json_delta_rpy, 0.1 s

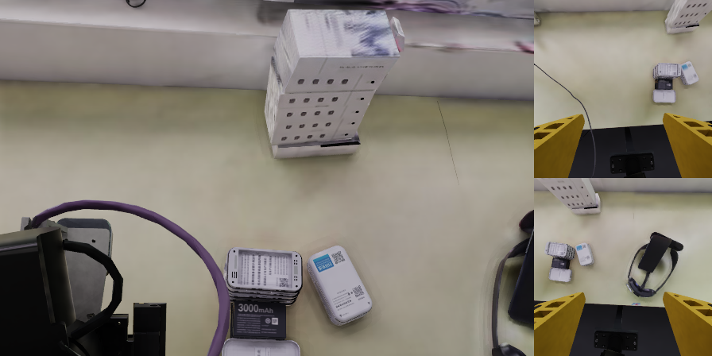R 291 -266 288, 48 4 -87, 3 -100 -3, 93. L 293 258 286, 48 -5 -88, -5 -100 2, 93. Camera 152 199 847, 44 -19 -88, -9 -98 16

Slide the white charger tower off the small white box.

{"right": {"position": {"x": 10.5, "y": 3.8, "z": -3.5}, "rotation": {"roll": 0.8, "pitch": -1.8, "yaw": 1.5}}, "left": {"position": {"x": 9.8, "y": -6.2, "z": -2.5}, "rotation": {"roll": -0.7, "pitch": -1.9, "yaw": -1.3}}}
